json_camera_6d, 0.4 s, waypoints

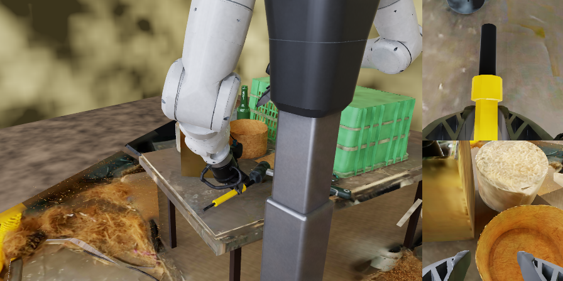R 185 -137 1250, -67 63 39, 20 -36 91, 42. L 75 152 1021, 37 67 65, 72 24 -66, 17. Camera 539, 0 -93 -35
{"right": {"position": [0.185, -0.137, 1.250], "rotation": [-0.712, -0.693, -0.117, 0.200, -0.359, 0.911], "gripper": 0.042}, "left": {"position": [0.075, 0.152, 1.021], "rotation": [0.594, -0.705, 0.387, 0.715, 0.242, -0.655], "gripper": 0.017}}

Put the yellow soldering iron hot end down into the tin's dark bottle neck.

{"right": {"position": [0.185, -0.137, 1.250], "rotation": [-0.712, -0.693, -0.116, 0.200, -0.358, 0.912], "gripper": 0.043}, "left": {"position": [0.081, 0.059, 1.017], "rotation": [0.918, -0.397, -0.002, 0.269, 0.626, -0.732], "gripper": 0.000}}
